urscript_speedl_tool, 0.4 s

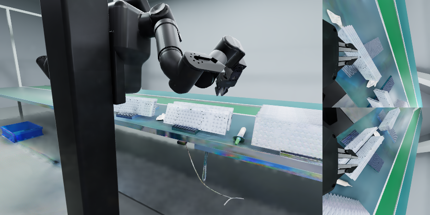R 311 115 906, -5 73 68, 100 1 6, 18. L -296 124 1285, 60 73 33, 48 0 -88, 15. Camera 321, 0 21 98, 100 0 0

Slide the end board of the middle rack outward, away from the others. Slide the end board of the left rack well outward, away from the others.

speedl(in_tool([0.031, -0.009, 0.049, 0.26, -0.29, -0.22]), a=5) # right
rq_move(231) # right
speedl(in_tool([0.021, -0.001, 0.041, -0.27, -0.30, 0.23]), a=5) # left
rq_move(231) # left
